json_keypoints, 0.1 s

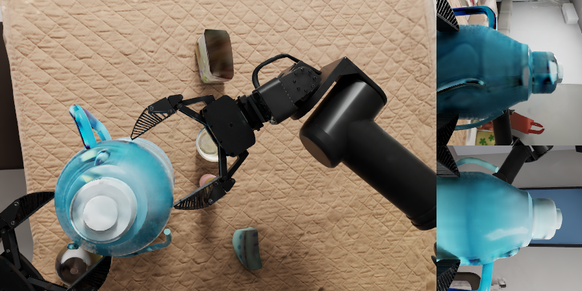R 254 214 285, -53 85 -1, 85 53 0, 104. L 200 289 284, 64 -77 0, -77 -64 0, 103. Camera 297 200 856, 0 -15 -99, 0 -99 15
{"right": {"points": [318.0, 112.0, 286.0, 201.7, 180.9, 285.1, 307.1, 246.7, 285.3]}, "left": {"points": [123.3, 381.1, 284.7, 152.9, 249.5, 284.7, 247.4, 328.4, 284.1]}}

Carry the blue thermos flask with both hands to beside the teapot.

{"right": {"points": [312.1, 121.0, 278.1, 201.3, 192.2, 279.6, 292.2, 251.1, 281.1]}, "left": {"points": [127.2, 377.3, 273.5, 161.4, 250.3, 275.1, 244.9, 318.7, 275.8]}}
